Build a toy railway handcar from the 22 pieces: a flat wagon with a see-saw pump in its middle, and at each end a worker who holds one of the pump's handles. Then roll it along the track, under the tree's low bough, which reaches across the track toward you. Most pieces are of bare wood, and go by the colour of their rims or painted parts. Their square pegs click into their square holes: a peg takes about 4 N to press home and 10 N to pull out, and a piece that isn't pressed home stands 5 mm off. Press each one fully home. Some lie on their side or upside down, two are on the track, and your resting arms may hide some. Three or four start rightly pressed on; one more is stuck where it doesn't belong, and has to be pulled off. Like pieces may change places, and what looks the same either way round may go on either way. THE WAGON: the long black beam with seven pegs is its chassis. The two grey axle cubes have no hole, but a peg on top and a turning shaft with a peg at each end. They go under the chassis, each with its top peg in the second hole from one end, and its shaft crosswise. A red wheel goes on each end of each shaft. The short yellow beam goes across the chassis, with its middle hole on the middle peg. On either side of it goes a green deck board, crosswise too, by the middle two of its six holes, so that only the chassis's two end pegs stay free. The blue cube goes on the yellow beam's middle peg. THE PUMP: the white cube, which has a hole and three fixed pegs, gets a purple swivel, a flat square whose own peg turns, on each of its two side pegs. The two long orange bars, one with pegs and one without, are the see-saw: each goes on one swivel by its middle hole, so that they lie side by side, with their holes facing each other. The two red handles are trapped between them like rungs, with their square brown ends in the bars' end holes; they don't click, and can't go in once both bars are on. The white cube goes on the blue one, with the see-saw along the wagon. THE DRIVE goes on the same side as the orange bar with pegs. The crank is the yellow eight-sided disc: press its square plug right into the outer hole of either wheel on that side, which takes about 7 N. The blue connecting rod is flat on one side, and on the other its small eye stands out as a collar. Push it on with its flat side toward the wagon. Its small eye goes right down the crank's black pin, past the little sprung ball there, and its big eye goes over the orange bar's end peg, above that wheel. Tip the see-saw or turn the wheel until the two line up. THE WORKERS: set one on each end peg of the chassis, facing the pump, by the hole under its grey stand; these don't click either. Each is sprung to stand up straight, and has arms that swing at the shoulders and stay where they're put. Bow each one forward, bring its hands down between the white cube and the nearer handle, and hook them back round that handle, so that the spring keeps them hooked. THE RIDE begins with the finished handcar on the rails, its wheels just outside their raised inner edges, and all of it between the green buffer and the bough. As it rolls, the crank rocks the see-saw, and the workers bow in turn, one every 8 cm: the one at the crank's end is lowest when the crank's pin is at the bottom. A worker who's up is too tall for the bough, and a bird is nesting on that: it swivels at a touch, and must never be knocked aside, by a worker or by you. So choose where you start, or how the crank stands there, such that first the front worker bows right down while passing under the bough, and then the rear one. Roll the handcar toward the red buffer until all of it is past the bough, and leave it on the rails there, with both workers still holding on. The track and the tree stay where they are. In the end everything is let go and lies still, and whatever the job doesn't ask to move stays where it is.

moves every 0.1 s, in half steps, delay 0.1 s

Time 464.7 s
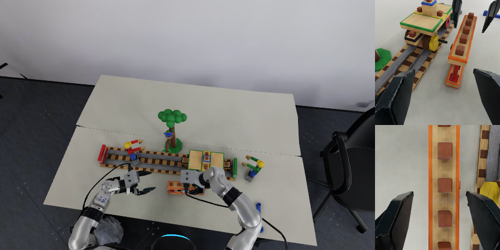C560 R503740318450587502504501600052e551697282 L467733321590533529531499405060e416709265

R495488507
R495488507
R485502508
R479512510
R479516512
R483512512
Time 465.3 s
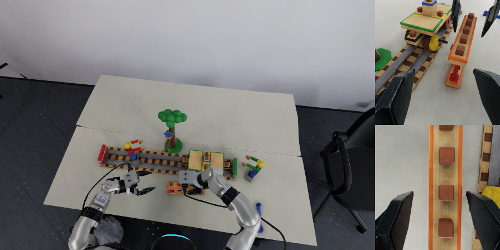C560 R501743318450587501504501600052e550698282 L467733321590533529531499405060e416709264

R485510510
R487508507
R487508507
R487506507
